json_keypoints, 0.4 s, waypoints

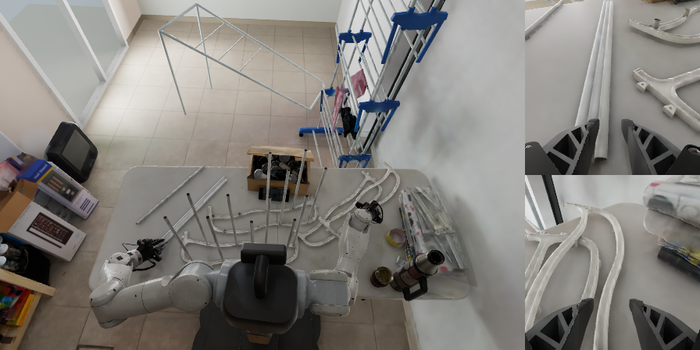R 518 -553 75, 62 -56 -55, -67 -74 0, 36. L 285 495 34, 67 -45 -59, -55 -84 1, 22. Camera -193 -2 1379, 56 2 -83, 6 -100 1
{"right": {"points": [443.1, -485.7, 141.3, 536.3, -532.2, 75.3, 498.9, -573.7, 75.5]}, "left": {"points": [204.0, 549.2, 104.7, 273.4, 478.1, 34.4, 296.2, 512.7, 34.1]}}

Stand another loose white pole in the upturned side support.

{"right": {"points": [443.3, -485.5, 141.1, 536.4, -532.1, 75.2, 498.9, -573.6, 75.3]}, "left": {"points": [208.6, 548.9, 93.9, 277.3, 476.9, 23.6, 300.7, 511.8, 23.3]}}
